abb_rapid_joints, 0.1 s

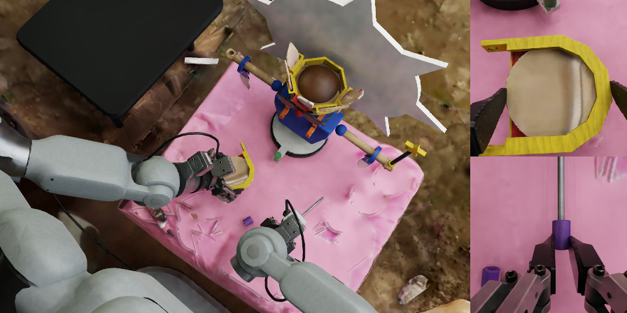R joints -10 66 -73 105 121 16 79, 337 -9 47, 29 -5 -95, -18 -98 0, 16. L joints 46 -27 37 -113 -64 20 -27, 373 178 56, 51 -25 -82, -44 -90 0, 88. Camera 158 -1 1275, 20 16 -97, 64 -77 0
T_ROB_R: MoveAbsJ [-9.9,66.2,-72.6,105.2,120.7,15.9,79.0], vmax, fine, tool0;
T_ROB_R: g_MoveTo 15.8;
T_ROB_L: MoveAbsJ [46.4,-27.4,36.9,-112.6,-64.5,19.6,-26.6], vmax, fine, tool0;
T_ROB_L: g_MoveTo 88.1;

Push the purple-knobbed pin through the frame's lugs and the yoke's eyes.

T_ROB_R: MoveAbsJ [-9.1,66.3,-73.4,105.3,121.2,16.3,78.7], vmax, fine, tool0;
T_ROB_R: g_MoveTo 0.0;
T_ROB_L: g_MoveTo 46.9;
